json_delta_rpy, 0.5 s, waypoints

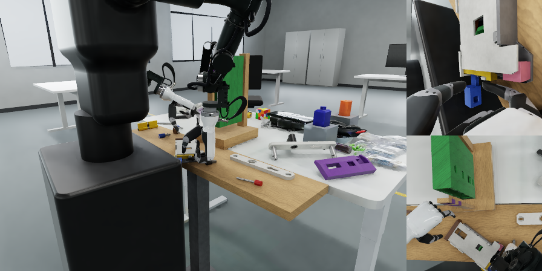R 182 -88 33, -54 60 -59, 49 -34 -80, 22, tips -3 115 203, -4 157 209, -13 120 143, -34 125 145, -52 130 146. L 289 70 78, -8 -42 -91, 85 -51 15, 71, tips 10 89 207, 12 179 215, 20 120 144, 41 126 145, 59 131 145. Camera -231 -769 348, 55 78 -30, 81 -58 -1

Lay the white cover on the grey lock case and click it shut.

{"right": {"position": {"x": 0.2, "y": 0.3, "z": 0.0}, "grip": 0.25, "thumb": {"thumb_x": 0.0, "thumb_y": 1.3, "thumb_z": -0.3}, "index": {"index_x": 0.0, "index_y": -1.4, "index_z": -0.6}}, "left": {"position": {"x": 3.0, "y": 7.3, "z": -38.4}, "rotation": {"roll": -7.9, "pitch": -1.7, "yaw": -0.3}, "grip": 0.00, "thumb": {"thumb_x": 0.5, "thumb_y": 36.4, "thumb_z": -5.9}, "index": {"index_x": -0.4, "index_y": -32.3, "index_z": -10.3}}}
